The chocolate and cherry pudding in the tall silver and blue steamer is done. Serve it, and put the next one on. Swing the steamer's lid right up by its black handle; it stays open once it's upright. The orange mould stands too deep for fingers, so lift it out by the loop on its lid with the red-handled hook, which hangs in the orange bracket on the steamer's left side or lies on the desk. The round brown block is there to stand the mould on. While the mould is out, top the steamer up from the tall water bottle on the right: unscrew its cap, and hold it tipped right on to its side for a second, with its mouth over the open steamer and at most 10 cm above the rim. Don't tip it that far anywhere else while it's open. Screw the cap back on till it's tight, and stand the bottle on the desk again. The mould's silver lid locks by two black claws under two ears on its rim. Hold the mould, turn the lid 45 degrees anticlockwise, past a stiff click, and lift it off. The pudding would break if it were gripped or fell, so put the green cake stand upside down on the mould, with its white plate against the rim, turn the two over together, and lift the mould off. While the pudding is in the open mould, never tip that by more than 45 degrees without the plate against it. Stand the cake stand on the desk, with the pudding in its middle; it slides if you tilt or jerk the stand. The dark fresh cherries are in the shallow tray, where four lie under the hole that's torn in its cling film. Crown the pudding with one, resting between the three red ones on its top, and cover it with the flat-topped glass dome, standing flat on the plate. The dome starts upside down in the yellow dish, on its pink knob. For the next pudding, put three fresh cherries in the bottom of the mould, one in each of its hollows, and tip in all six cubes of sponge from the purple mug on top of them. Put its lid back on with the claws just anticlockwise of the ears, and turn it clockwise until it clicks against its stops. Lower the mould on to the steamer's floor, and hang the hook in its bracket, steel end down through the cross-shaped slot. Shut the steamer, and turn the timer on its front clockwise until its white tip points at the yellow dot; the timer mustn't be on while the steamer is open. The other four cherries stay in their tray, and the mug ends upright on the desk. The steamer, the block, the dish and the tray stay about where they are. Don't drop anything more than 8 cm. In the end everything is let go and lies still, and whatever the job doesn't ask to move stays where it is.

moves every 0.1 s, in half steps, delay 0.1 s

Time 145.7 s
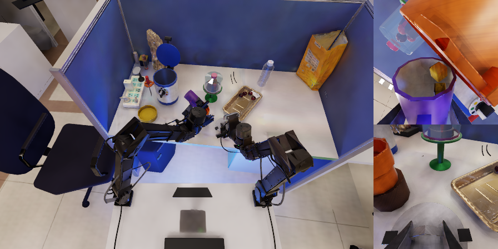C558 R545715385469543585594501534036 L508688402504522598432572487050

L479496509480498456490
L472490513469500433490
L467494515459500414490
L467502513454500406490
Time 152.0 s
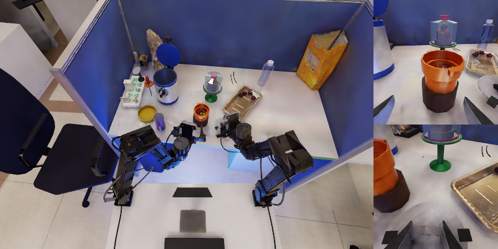C558 R545714385468542585594501535036 L506706379531509595595499469085

L516498502
L504498500
L504498500
L504498500
L504498500
L504498501
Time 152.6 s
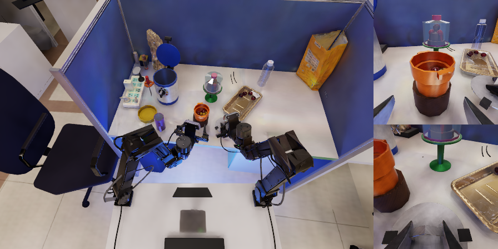C558 R545714385468542585594501535036 L509706380534509593594500465085

hold
hold
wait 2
L506512519507498498500
L512526536512498496500
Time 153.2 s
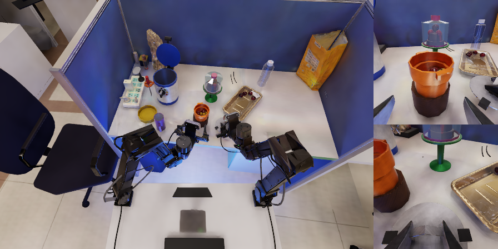C558 R545714385468542585594501535036 L510707381535509593594499465085

L516524549510498495500
L519508552508500495500
L521500553506500496500
L521502553
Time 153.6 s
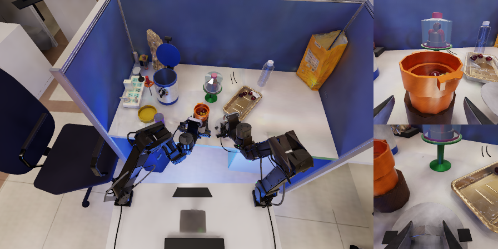C558 R545714385468542585594501535036 L513711390534503594594499466085

L516502538
L511506523
L505506508499502504468
L502504501499502502468
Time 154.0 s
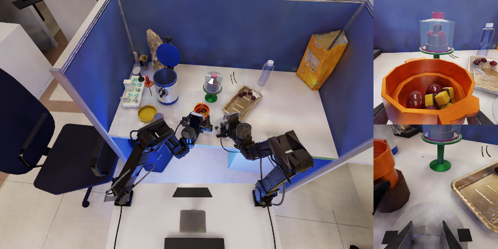C558 R545714385468542585594501535036 L515711397534502594594499466079

L500500500499500502482
L500500500499500502488
L500502500499500502488
L498502499499500502488
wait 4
R496470499500486500490 L498482499
R492440499498470499490 L498462499
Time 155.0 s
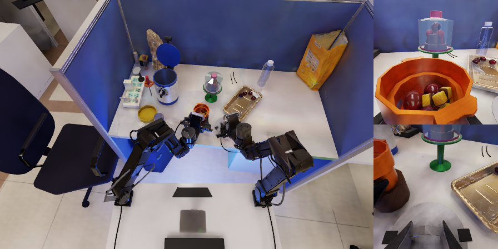C558 R545713385467542585593501536036 L516711397535503594594500465067

R482422496499448497490 L501462496501510498490
R477430487493434495490 L505466493505522493490
R475442482493428495490 L507472486505540491490
R473450481493426495490 L511470481505550491490
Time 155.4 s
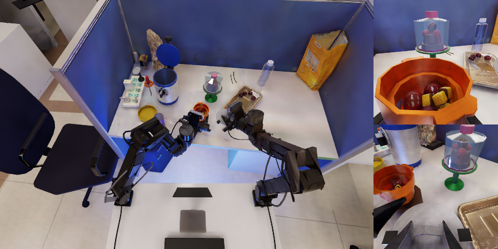C558 R543697387443540571578500562036 L515710396543507590590502457067

R472456479493424495490 L514460480507554488490
R472460477493424497490 L515460476509556488490
R464464476494426500490 L514462475508556490490
R456468475493426502490 L512462473508556490490
